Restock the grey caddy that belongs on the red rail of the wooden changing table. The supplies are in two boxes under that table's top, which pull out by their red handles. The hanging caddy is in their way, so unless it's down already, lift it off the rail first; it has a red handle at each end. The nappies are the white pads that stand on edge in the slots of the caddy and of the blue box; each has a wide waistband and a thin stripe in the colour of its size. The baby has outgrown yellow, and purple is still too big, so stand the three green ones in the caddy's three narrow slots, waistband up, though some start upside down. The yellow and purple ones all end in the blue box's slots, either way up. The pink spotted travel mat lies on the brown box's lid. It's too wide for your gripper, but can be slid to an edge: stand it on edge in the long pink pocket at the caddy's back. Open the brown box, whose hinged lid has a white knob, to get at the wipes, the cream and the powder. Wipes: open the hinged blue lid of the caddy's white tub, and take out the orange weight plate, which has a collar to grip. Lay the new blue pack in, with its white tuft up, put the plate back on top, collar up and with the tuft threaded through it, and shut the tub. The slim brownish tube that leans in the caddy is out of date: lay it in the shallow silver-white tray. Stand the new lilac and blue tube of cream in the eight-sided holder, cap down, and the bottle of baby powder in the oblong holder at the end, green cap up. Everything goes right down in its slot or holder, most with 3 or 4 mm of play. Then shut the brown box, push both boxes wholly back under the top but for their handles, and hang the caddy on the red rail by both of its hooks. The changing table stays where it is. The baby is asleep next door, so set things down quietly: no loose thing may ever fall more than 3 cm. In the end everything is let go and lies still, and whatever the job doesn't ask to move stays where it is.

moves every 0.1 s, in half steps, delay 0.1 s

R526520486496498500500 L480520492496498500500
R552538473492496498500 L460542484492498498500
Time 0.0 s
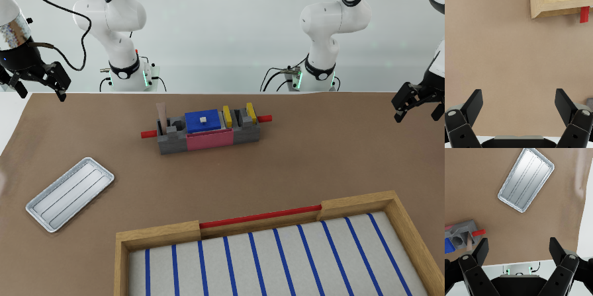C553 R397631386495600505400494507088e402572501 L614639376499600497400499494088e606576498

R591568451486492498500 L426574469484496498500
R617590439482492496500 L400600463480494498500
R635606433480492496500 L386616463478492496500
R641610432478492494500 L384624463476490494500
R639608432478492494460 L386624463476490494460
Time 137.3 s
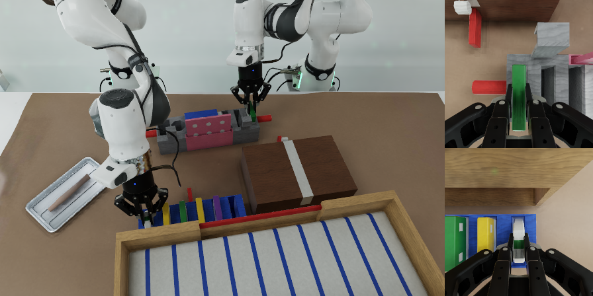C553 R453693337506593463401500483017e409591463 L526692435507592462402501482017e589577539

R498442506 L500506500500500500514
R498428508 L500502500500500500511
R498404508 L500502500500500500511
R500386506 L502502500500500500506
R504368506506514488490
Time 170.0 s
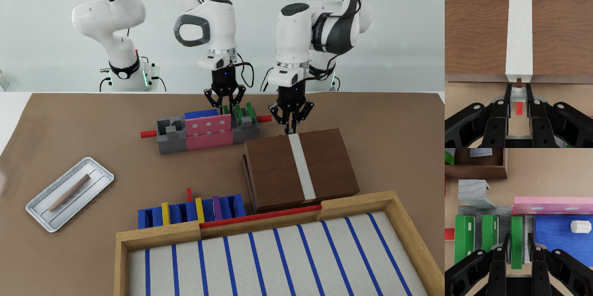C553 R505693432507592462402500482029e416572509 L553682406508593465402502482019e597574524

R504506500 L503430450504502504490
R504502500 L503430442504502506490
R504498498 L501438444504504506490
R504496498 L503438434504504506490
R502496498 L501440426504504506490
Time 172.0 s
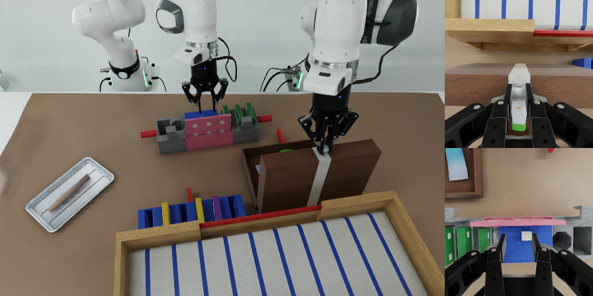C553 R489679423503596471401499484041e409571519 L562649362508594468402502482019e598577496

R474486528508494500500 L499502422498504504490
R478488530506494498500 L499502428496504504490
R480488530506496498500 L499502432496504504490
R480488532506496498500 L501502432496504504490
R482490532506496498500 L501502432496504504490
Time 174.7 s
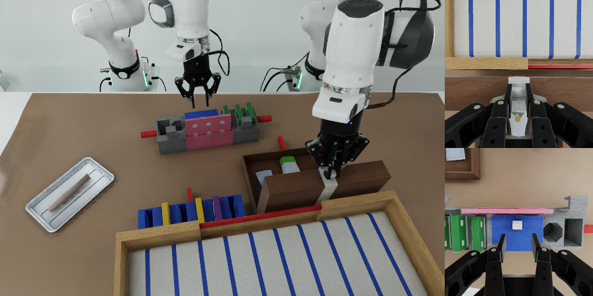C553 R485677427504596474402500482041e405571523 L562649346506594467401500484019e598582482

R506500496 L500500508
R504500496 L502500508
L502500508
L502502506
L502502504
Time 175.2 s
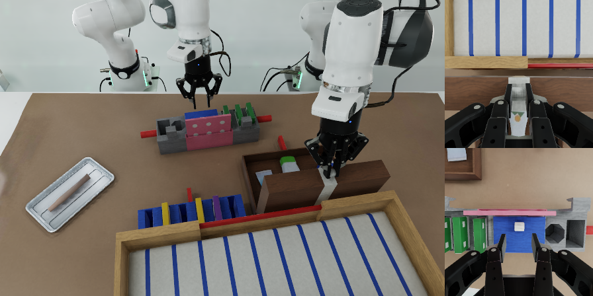C553 R486677427505597475402500482041e405571522 L562649347506594466401501484019e598582482

L502502502
hold
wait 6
R498516496 L502502502500498500519
R500532492 L502502502500498500519
R500548488 L502502502500498500519
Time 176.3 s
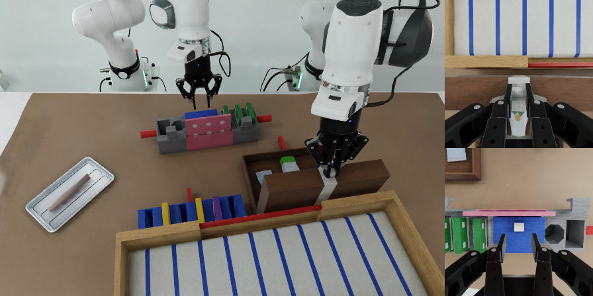C553 R485677426505597475402500482041e406571522 L562649347506594466401501484022e598582483

R502564486 L500502502500500500513
R500564488 L496506502
R500556490 L496508504
R500542494 L496508502
R498530496 L496504502
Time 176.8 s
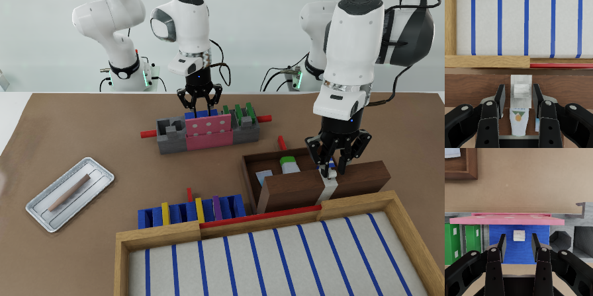C553 R486685424505597476402501481041e408571516 L563649347506594466401501483038e598582483

R498520498 L494478508
R498516500 L494454514
R498512500 L472456544504500502524
R498512502 L449466571508498502524
R498512502 L415496599512496504524
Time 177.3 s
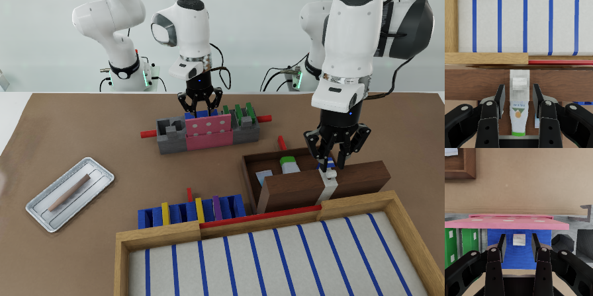C553 R486687423505597476402501481041e410571514 L560645351506594467401501483050e597580486

R498512502 L391522619514496504512
R498510502 L403578607518494504500
R498510502 L425620589518494504500
R498506502 L453658561518494506500
R498502500 L468676540516494506500
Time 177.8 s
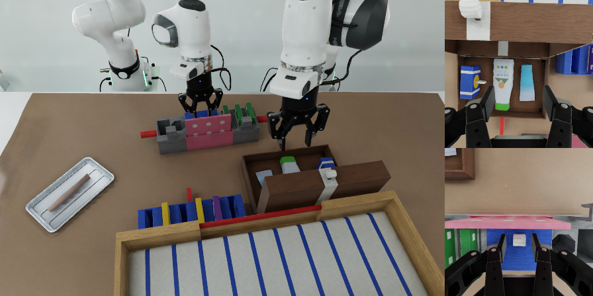C553 R486689423505597475402500482041e410571514 L544654369507597475402502481062e595579491

R498500500 L470678524516494508500
L466676518516496508500
L466640508512496508500
L468606500508498506500
L474566494504498506500
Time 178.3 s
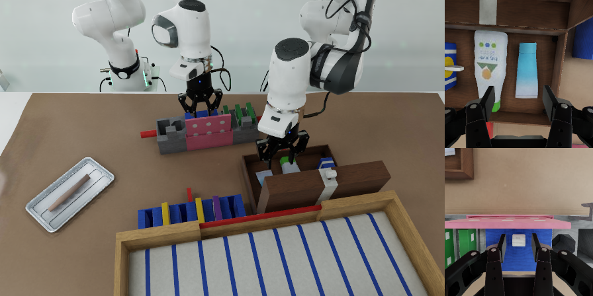C553 R486689423504597474402500482041e410571514 L541687376505599486403502477062e593581485

L480540492
L486520488
L488510488
L490506486
L490506486
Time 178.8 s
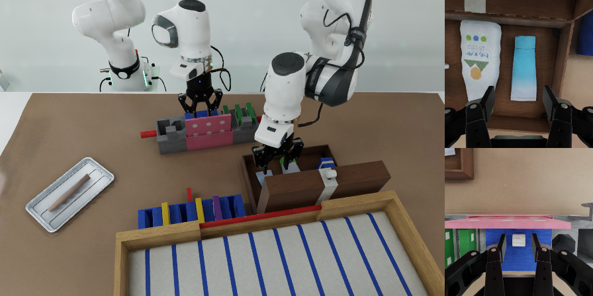C553 R486689423504597474402500482041e410571514 L539692377504599487403501477062e593583482

L490506486
L490506488
L492506490
L494504492
L496502492
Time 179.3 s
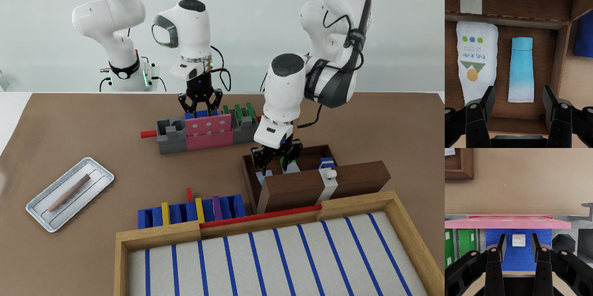C553 R486689423504597474402500482041e410571514 L538693376503599486403500477062e592583481

L498498492
L500496492
L500496494
hold
hold
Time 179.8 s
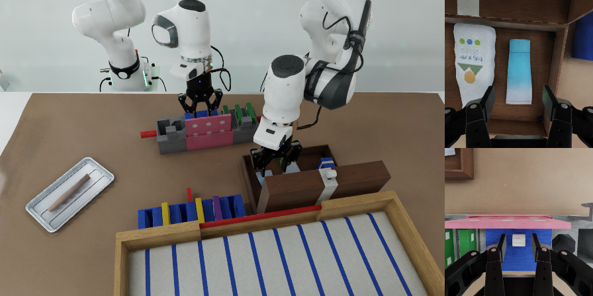C553 R486689423504597474402500482041e410571514 L538692375502599486403499477062e592584480

L504500502
L504500504
L504500504
L502500504
L502500504
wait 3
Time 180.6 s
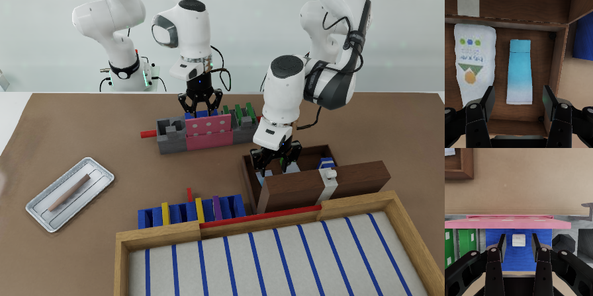C553 R486689423504597474402500482041e410571514 L538693375503599486403500477062e592584480

hold
R500498500500500500460 L502516500
R500498500500500500460 L502534498
R500498500500500500462 L502560496
R500498500500500500478 L500580494
R500498500500500500482 L496586492
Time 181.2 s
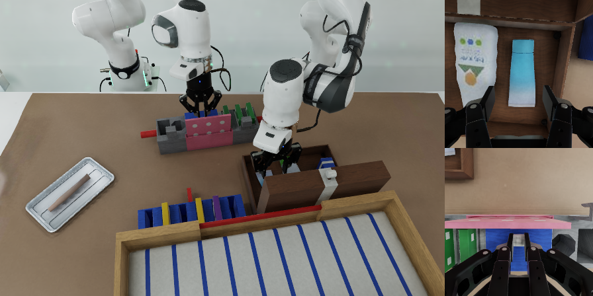C553 R486689423504597474402500482018e410571514 L539696375504599487403501477062e592585478

R500498500500500500482 L496584492
R500498500500500500482 L496568494
L498552496
R498484512 L498534498
R496470522 L498522498
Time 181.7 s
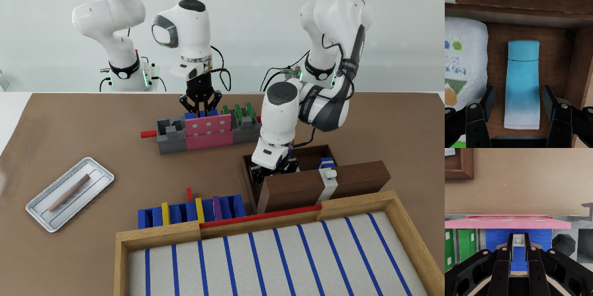C553 R486689423504597474402500482018e410571515 L539710374505599488403502477062e590589472

R492458538 L498514498
R489450552 L496510498
R487452564 L496508500
R485458570 L496506500
R485470576 L496506500
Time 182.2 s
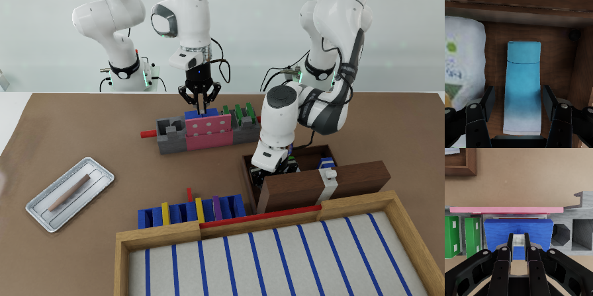C553 R485683428504596473402499482018e406571521 L539712373505599488403502477062e590590471

R485480578 L498506500
R485490580 L498506500
R485500580 L498506502
R485510580 L500504504
R485518576
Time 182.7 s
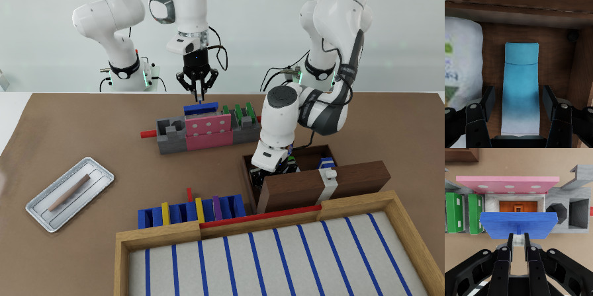C553 R483680439504596472402499482018e400572532 L538712373503599487403500477062e590590471

R487520564
R489524556
R491526546 L502496500
R492524538 L502496500
R494524534 L502496500
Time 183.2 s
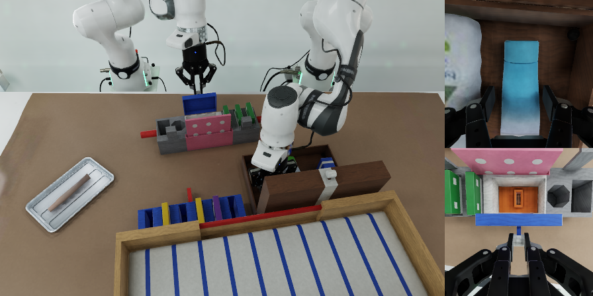C553 R481682448504596472402499482018e397573537 L538713373503599486403500477062e590590471

R494520528 L502496500
R496520526 L502496500
R496522524 L502496500
R496522524 L502496500
R496522522 L502496500
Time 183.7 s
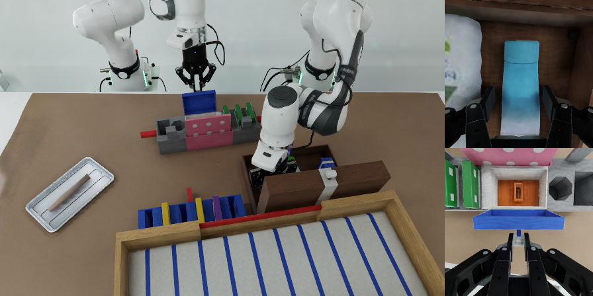C553 R481685451503596473402498482018e396573538 L538713373503599486403500477062e590590471

R496518518
R496514514
R498510510
R498508510
R498508508
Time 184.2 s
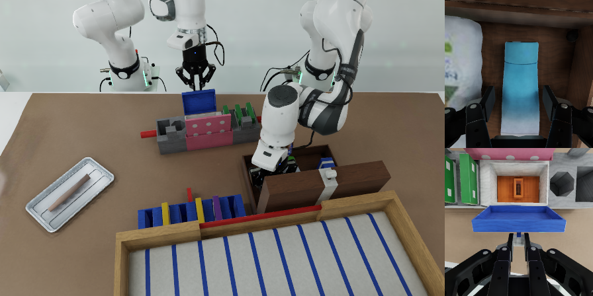C553 R481686452503596473402498482018e396574538 L538712373503599486403500477062e590590471

R498508508
R498504504
hold
hold
R500496498
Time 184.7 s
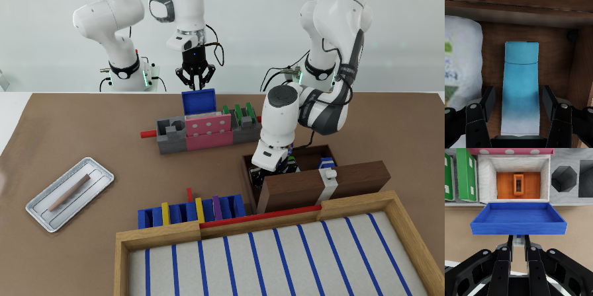C553 R480687453504597474402500483018e396574539 L538712373503599486403500477062e590590471

R500496498
R500496498
R500496498
R500496498
R500496498
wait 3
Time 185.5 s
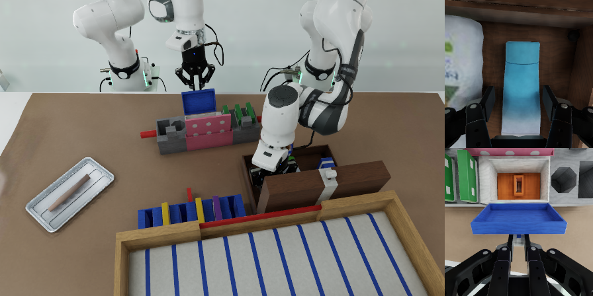C553 R480687453505596474402500482018e396574539 L539712373503599486403500477062e590590471

hold
R500500502502500502520 L500500502502500500460
R500500502502500502520 L500500502502500500460
R500500502502500502520 L498500500500500500460
R500500502500500502511 L498500500500500500460
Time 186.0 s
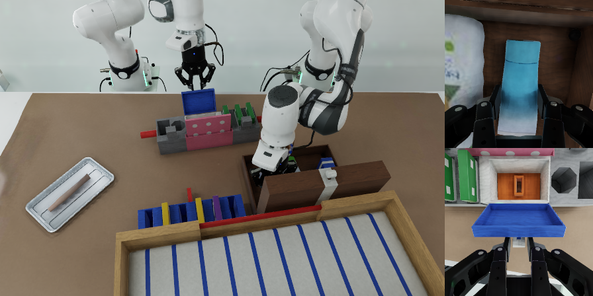C553 R480687453505596474402500482033e396574539 L539712373503599487403500477046e590590471

L498500500500500500460
L498500500500500500460
L498500500500500500460
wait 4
R502474506 L498478500
R500450512 L498456500
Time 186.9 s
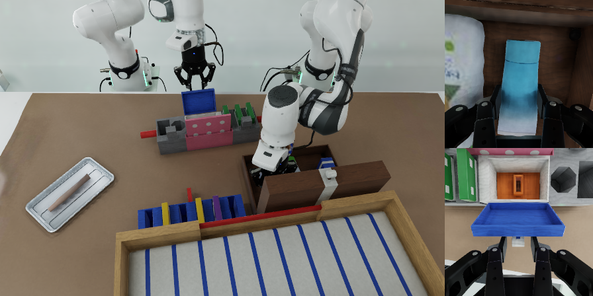C553 R480687453504597474402499482038e395574540 L539712374503599487403500477045e590590471

R498416512502500498500 L496424500502498502490
R496392512506500494500 L492400500502494504490
R492392464518502486500 L470390504510478514490
R491404414530504478500 L452392509516464526490
R489420366536508470500 L432410513522448534490
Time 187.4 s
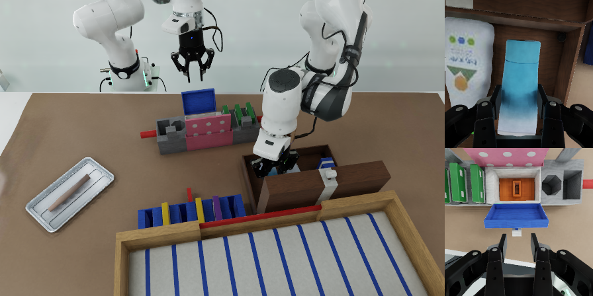C553 R479671452505597477401501483038e390576543 L537699375503599488404499471045e591586476

R492436338538510466500 L422426513524438540490
R498448320530512460500 L416440513526432542490
R504456312522512456500 L412444511528430544490
R504458310509512448500 L412442511530430544490
R504454308497512442500 L414438511530430544490
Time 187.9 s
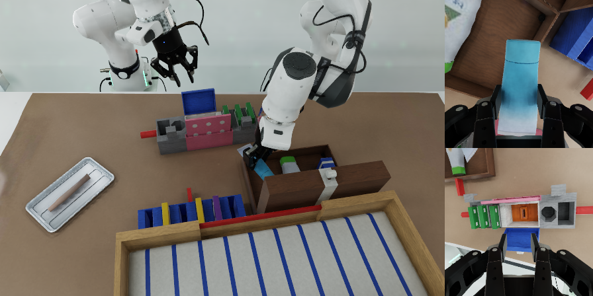C553 R475653426530595492405530491038e391572532 L524685379481598500425485436045e592584480

R500454310483512438500 L414434513528430544490
R496456318473512436500 L416432513528430544490
R498474356475512450500 L416430513528428544490
R499492390480510466500 L418434511526426542490
R503508424488508480500 L422438511526426542490
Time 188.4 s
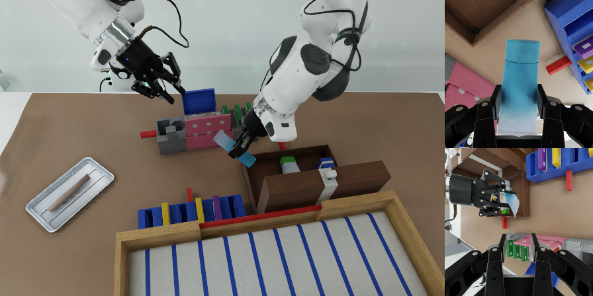C553 R473639396567571479426566489038e392571520 L506672383453588503468486406045e592582483

R507514440492506488500 L426440513524426542490
R505520450496506494500 L438448513522434536490
R503526454496506496500 L450456511518442530490
R500530458498506500500 L466466506514456522490
R500532462500506502500 L476474502510464518490
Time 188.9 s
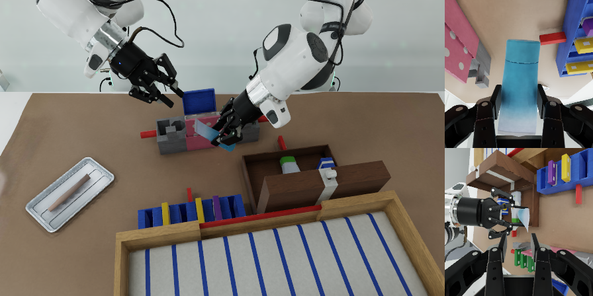C553 R474637392572565476431571486038e391571518 L494664387437577495504497400045e592580488

R500534466500506502500 L488484496504476512490
R500534466500506502500 L496490492502484508490
R500534468500506502500 L498494490500488506490
R498536468500506504500 L500494490500490506490
R500534472502506504500 L498492488500490506490
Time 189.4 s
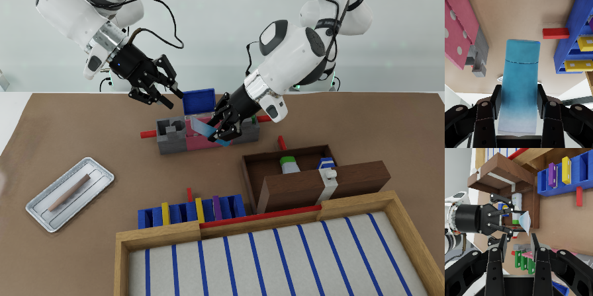C553 R474637391572565475431571486038e392571517 L492662388434575492513500401045e591579491

R502524480 L500494490500490506490
R502510488 L500494492498492504490
R500500494 L500496496
R498492502
R498492506
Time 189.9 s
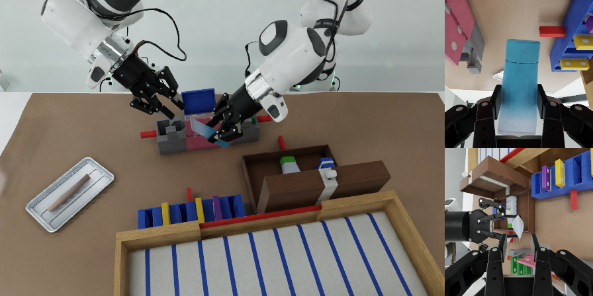C553 R474642387570566474429570488038e394571513 L491661386433573489517500401045e591579491

R498494508
R498496508
R498496508
R498496508
R498496508
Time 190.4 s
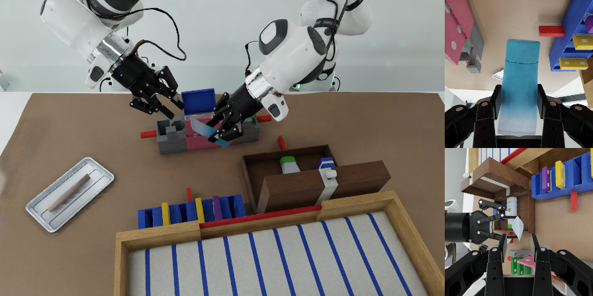C553 R474641387570566474430570488038e394571513 L492661386433573488517500402045e591579492

R498496508
R498496508
R498498508
R498500508
R498504508
